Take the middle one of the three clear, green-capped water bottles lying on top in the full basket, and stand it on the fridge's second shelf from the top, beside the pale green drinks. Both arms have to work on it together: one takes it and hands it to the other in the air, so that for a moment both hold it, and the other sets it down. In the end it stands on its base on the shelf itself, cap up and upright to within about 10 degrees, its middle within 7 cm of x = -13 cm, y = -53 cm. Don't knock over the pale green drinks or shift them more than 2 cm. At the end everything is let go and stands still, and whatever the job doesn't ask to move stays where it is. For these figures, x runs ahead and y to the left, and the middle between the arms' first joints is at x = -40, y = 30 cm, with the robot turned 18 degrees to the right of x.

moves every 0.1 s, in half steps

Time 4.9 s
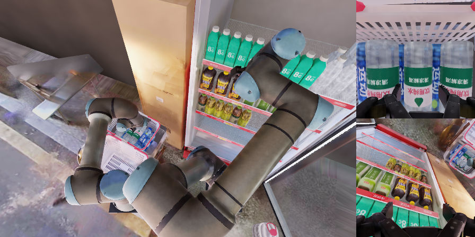C558 R568652396500588548400500499087 L396884460500600500414500551067

L500544500
L500540500
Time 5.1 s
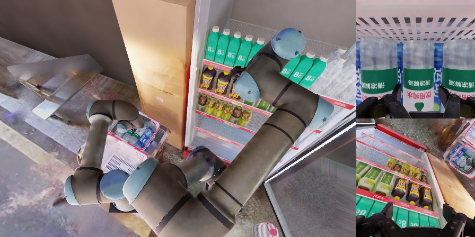C558 R568652396500588548400500499087 L396886460500600500414500551067

L501540498
L503532497
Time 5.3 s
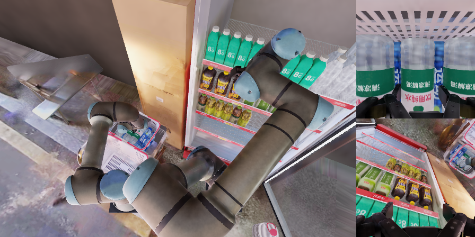C558 R568652396500588548400500499087 L396890461499600500414499551067

L502526494
L503516493498498499460
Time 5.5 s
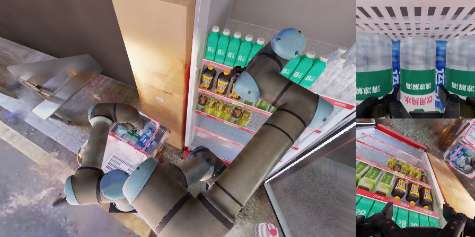C558 R568652396500588548400500499087 L396892461499600500414499551066

L502512494498498499460
L502506494498498499460
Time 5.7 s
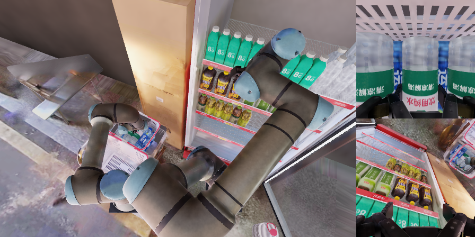C558 R568652396500588548400500499087 L396893460500600500414500550060

L501504496500500500460
L501502496500500500460
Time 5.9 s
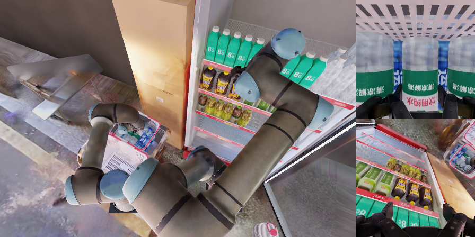C558 R568652396500588548400500499087 L396893461500600500414500550060

L501502496500500500460
L501502496
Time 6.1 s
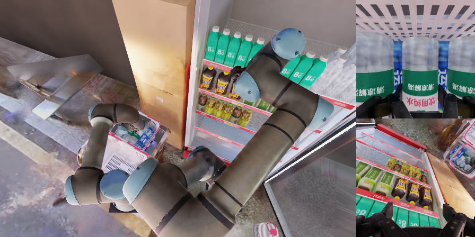C558 R568652396500588548400500499087 L396893461500600501414499550060

L501502496
L501502496
L501502496
L501502496
L501502496
L501480496
L501458496
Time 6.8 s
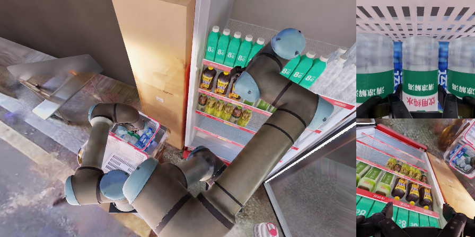C558 R568652396500588548400500499087 L396893460500600500414499550060

L501426498
L501406508
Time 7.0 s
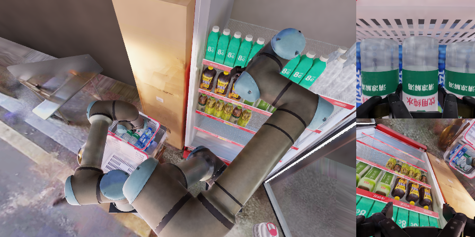C558 R568652396500588548400500499087 L396888459500600499414500550060

L501376508
L499358507
